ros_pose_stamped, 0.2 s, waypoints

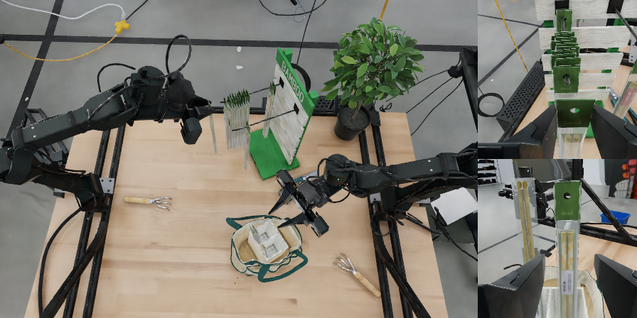R -91 -90 242, -55 82 -13, 83 55 -2, 36. L 174 91 329, 34 -82 -45, -92 -38 0, 23. Camera -292 1 1032, 42 1 -91, 3 -100 0
right_pose: {position: {x: -0.0911, y: -0.0905, z: 0.2416}, orientation: {x: -0.359, y: -0.659, z: -0.307, w: 0.586}}
right_gripper: {position: 0.0361}
left_pose: {position: {x: 0.1739, y: 0.0907, z: 0.3287}, orientation: {x: 0.709, y: -0.473, z: 0.435, w: 0.291}}
left_gripper: {position: 0.0233}

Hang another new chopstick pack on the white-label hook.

right_pose: {position: {x: -0.0908, y: -0.0913, z: 0.2400}, orientation: {x: -0.359, y: -0.659, z: -0.309, w: 0.584}}
right_gripper: {position: 0.0356}
left_pose: {position: {x: 0.1759, y: 0.0906, z: 0.3286}, orientation: {x: 0.711, y: -0.470, z: 0.435, w: 0.289}}
left_gripper: {position: 0.0132}
